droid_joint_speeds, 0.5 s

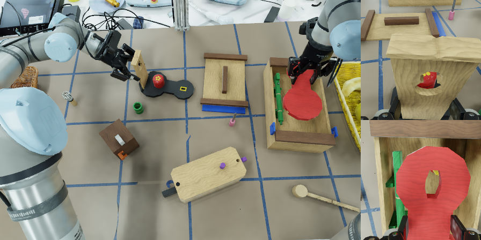R joints 77 -68 90 -106 -94 -7, 601 -392 152, -14 -3 -99, -10 -99 5, 57. L joints -81 -137 -70 -87 45 122, 717 169 88, -17 -74 -65, -98 22 0, 64. Camera 174 -3 817, 41 3 -91, -3 -100 -4

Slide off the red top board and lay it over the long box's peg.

[-0.03, 0.00, 0.01, 0.00, 0.00, -0.10, 0.81, 0.00, 0.00, 0.00, 0.00, 0.00, 0.00, 0.73]
